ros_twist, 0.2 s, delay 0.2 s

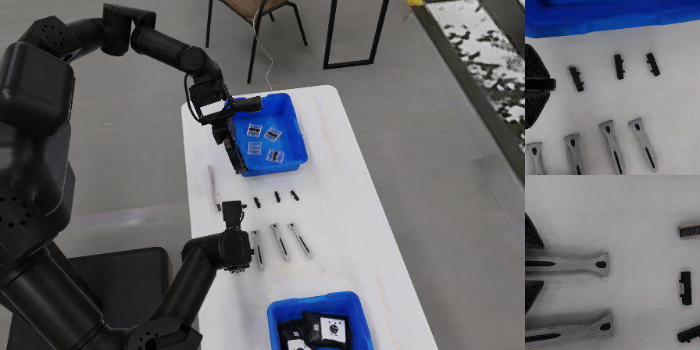R 386 -67 19, 1 38 -93, 100 -4 0, 29. L 434 161 129, 27 -39 -88, -15 -92 36, 12. Camera 377 -625 1163, 9 59 -81, 99 -16 0

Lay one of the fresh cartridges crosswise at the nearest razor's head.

right_twist: {linear: {x: 0.000, y: 0.000, z: 0.000}, angular: {x: 0.00, y: 0.00, z: 0.00}}
right_gripper: {position: 0.030}
left_twist: {linear: {x: -0.072, y: -0.185, z: -0.152}, angular: {x: -0.08, y: 0.48, z: -0.01}}
left_gripper: {position: 0.000}
